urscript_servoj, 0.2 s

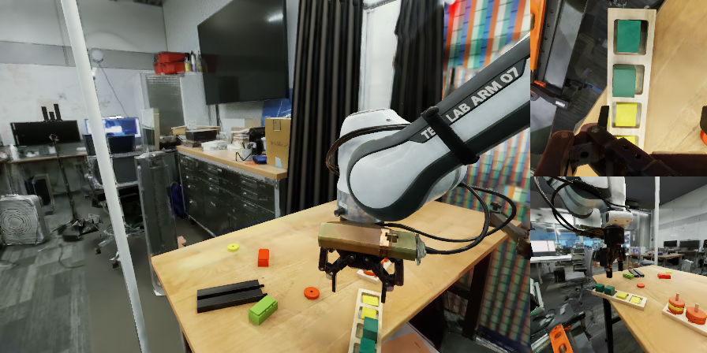R joints -18 -34 26 -165 18 133 59, 326 26 85, -1 -1 -100, 93 38 -1, 85. Camera 135 458 436, 69 -68 -24, -71 -70 -3
servoj([-0.3123, -0.5893, 0.4575, -2.8822, 0.3169, 2.3234, 1.0326])
rq_move(8)

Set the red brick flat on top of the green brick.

servoj([-0.4365, -0.2484, 0.4748, -2.6004, 0.1552, 2.3620, 0.9759])
rq_move(1)
